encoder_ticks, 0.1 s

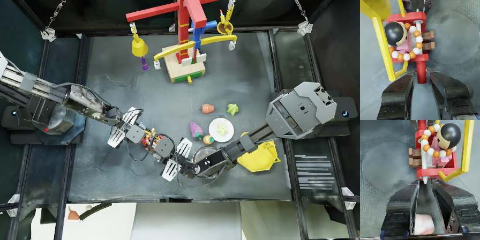R joints 28 36 2 -61 45 105, -138 64 30, 38 60 -71, 84 -54 0, 17. L joints -10 -3 53 -30 15 50, -82 152 38, -22 -41 -89, -84 54 -4, 13. Camera -257 -3 828, 29 0 -96, -2 -100 0
2364,2453,2072,1348,2561,3241,17,1934,2017,2654,1711,2218,2612,13

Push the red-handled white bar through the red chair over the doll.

2365,2453,2071,1348,2561,3241,17,1924,2032,2637,1722,2218,2597,0
